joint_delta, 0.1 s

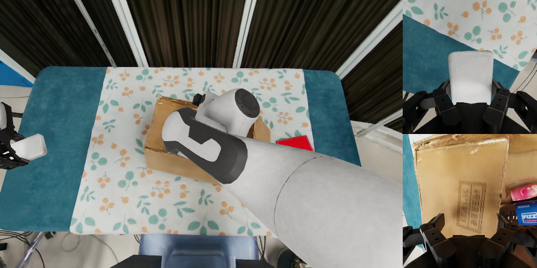R joints 3 15 26 -130 45 155 -48, 507 63 162, 9 49 -87, -14 -86 -50, 85. L joints 21 -5 11 -134 1 129 51, 414 516 242, -1 0 -100, -90 -43 0, 66. Camera 256 -13 839, 36 2 -93, 4 -100 -1

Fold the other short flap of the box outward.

R498453494499478457536500 L500500500500500500500460
